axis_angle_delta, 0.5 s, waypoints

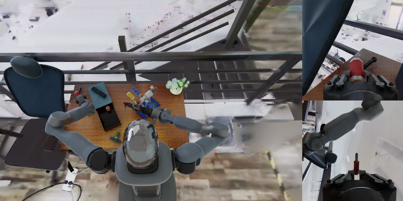R 400 130 315, 28 93 23, -21 -17 96, 12. L 642 590 24, 69 52 -50, 60 -80 -1, 34. Camera -157 -35 1370, 48 -1 -88, -2 -100 0

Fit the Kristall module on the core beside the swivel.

right position: 2.0 -0.9 -1.3; rotation: -0.63 -0.77 -0.09 15.3; gripper: 0.0
left position: -3.2 -3.5 4.7; rotation: -0.55 0.02 -0.84 9.7; gripper: 0.0
